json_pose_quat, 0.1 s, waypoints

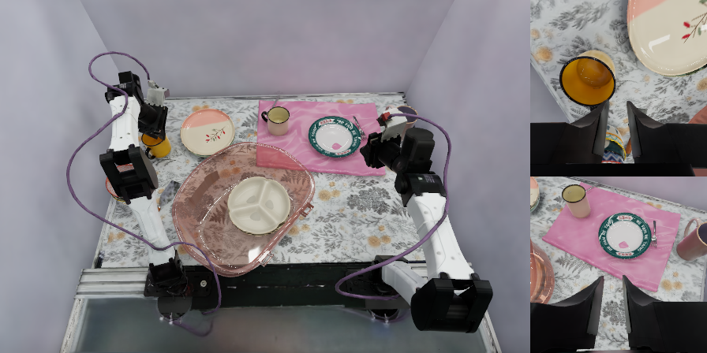R 334 -265 233, 87 31 -39, 34 -94 0, 24. L 481 404 126, 36 -13 -92, -25 -97 4, 26. Camera -183 16 952, 51 2 -86, 0 -100 -3
{"right": {"position": [0.334, -0.265, 0.233], "rotation": [0.094, -0.820, -0.143, -0.546], "gripper": 0.024}, "left": {"position": [0.481, 0.404, 0.126], "rotation": [0.042, 0.974, -0.118, 0.189], "gripper": 0.026}}

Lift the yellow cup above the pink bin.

{"right": {"position": [0.333, -0.264, 0.232], "rotation": [0.097, -0.819, -0.142, -0.547]}, "left": {"position": [0.492, 0.404, 0.124], "rotation": [0.034, 0.971, -0.125, 0.203]}}
